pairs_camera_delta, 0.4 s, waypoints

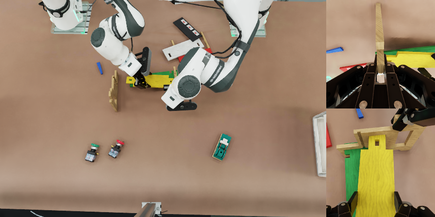R -68 -137 1050, 47 32 82, -7 94 -32, 66. L 65 -100 1004, -2 -10 99, -100 4 -2, 11. Camera 1033, 0 -34 -94

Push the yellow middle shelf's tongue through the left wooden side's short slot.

R: position x=+3 y=+1 z=+0 rotation rx=+0.2 ry=-0.7 rz=-2.2 grip=-40 | L: position x=-1 y=+1 z=+2 rotation rx=-0.3 ry=+0.3 rz=-0.1 grip=-11
